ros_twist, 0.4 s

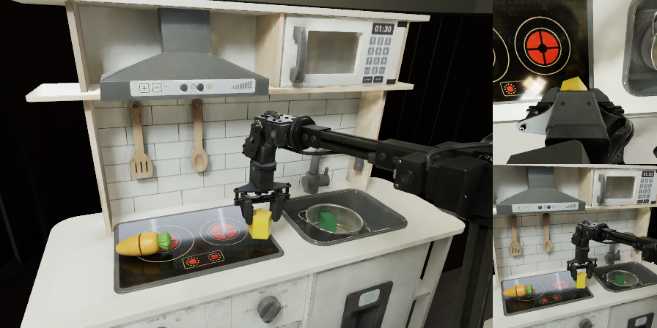R 315 72 64, 0 1 -100, -12 -99 -1, 38. Camera -107 292 351, 85 -38 -38, -40 -92 3

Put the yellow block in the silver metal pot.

twist: {linear: {x: 0.018, y: -0.146, z: 0.006}, angular: {x: 0.01, y: -0.02, z: -0.06}}
gripper: {position: 0.023}
